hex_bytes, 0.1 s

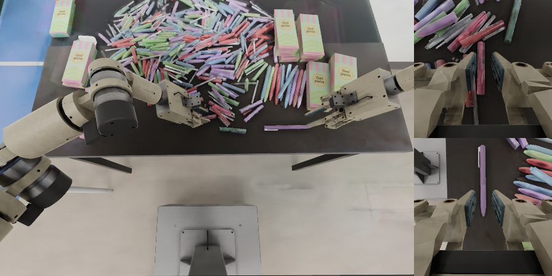R 297 519 206, -37 93 0, 0 0 100, 23. L -10 559 231, 52 85 10, 19 0 -98, 20. Base. Head 0 74. Camera 592, 0 96 28, 100 0 0

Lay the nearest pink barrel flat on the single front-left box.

800800800800800800AF47EC7FD822800800800B85800800800800800
